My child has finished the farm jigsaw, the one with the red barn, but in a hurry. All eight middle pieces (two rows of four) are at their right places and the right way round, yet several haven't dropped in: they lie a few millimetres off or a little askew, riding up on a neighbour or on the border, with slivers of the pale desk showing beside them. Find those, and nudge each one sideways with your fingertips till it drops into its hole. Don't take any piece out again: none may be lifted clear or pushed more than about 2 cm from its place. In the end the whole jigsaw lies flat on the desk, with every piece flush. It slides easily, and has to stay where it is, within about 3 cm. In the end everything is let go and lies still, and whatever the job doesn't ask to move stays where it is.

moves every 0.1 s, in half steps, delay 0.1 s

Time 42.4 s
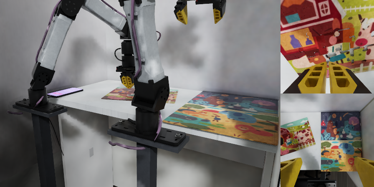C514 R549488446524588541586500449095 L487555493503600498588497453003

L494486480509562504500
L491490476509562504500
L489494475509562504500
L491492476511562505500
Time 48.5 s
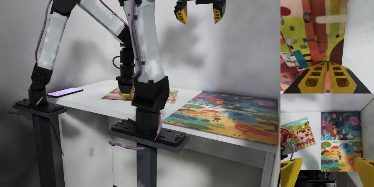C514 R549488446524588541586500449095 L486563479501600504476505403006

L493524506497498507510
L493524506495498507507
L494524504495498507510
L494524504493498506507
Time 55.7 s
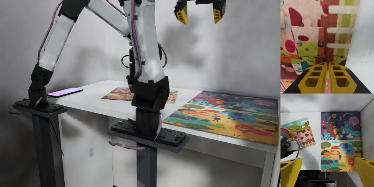C514 R549488446524588541586500449095 L495563479501600504483504402003

L491524500499500508500
L491524500499500508505
L492524503499500508505
L493524506499500508506
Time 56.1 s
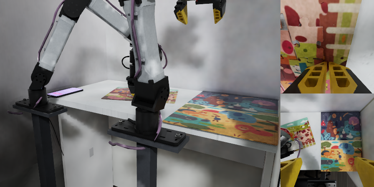C514 R549488446524588541586500449095 L495563479501600505483505402005

L493524506497500507505
L491524505497500507507
L491524505497500507505
L490524502497500507500
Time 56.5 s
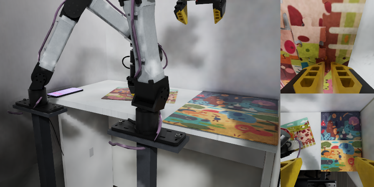C514 R549488446524588541586500449095 L495563480500600505483505402012

L491524500497502507500
L495488502497502503500
L498452504498502499500
L517438496499498497494
L537428490501496494493
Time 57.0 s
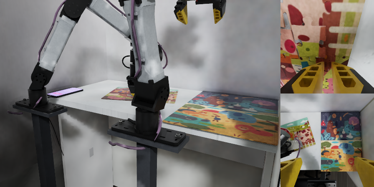C514 R549488446524588541586500449095 L496560480500600504483504402010

L550444485501494492500
L546472479500494496500
L533498480499492502500
L516506489498492504500
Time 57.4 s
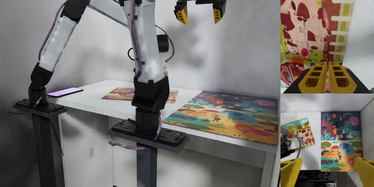C514 R549488446524588541586500449095 L504554478506600505485506401003

L511506496499494502500
L509502500
L513506499
L516508498
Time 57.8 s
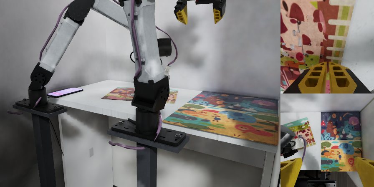C514 R549488446524588541586500449095 L505557476503600505487505401003

L518506499
L517504501
L516504503
L515504505
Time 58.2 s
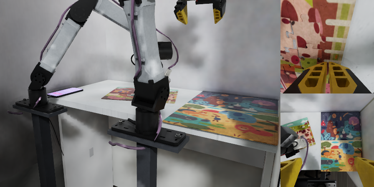C514 R549488446524588541586500449095 L505559475502600504487505401003

L512502503
L507500503
L505498502
L505496502
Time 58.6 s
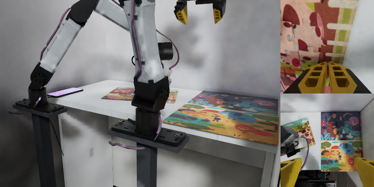C514 R549488446524588541586500449095 L506560476503600505487505401003

L504496502
L504496502
L504496502
L504496502
L504496502
L504496502
L504496502
L504496502
L505496502
L504504502502500501500
L502514501501500503500
L496524500499500506500
L493530501499500508500
L493526501499500506500
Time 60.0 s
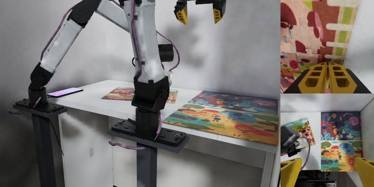C514 R549488446524588541586500449095 L506563475501600504487504401003

L495522502499500506500
L494522504499500506506
L493522506499500506506
L493522506499500506507
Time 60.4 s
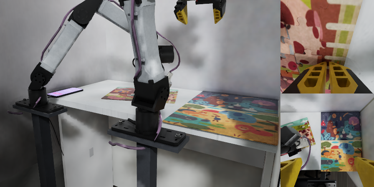C514 R549488446524588541586500449095 L506562476500600504487504401006

L492522508
L492522508498500505507
L492522509498500505505
L491522505498502505500
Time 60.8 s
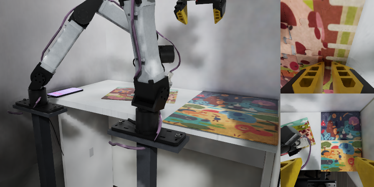C514 R549488446524588541586500449095 L507562476500600505487505401014

L492522503498502505500
L494488504497502503500
L496454505497502501500
L484428506498502499522
L466412509500500500522
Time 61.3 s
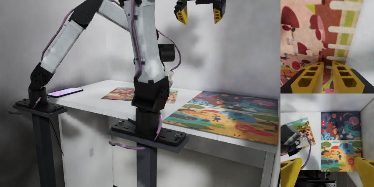C514 R549488446524588541586500449095 L508560476501600505487505401020

L441406509499500502534
L430396515500500500523
L426412514500502500532
L425432511498502504521
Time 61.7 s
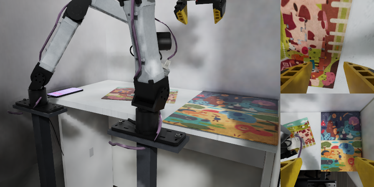C514 R549488446524588541586500449095 L502547478503600505488506401068

L443462506498502505511
L461478505498502505500
L472486503
L477486503
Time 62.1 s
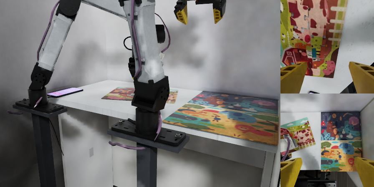C514 R549488446524588541586500449095 L498543478502600505487505401079

L479486504
L479486504
L481486505
L483486504
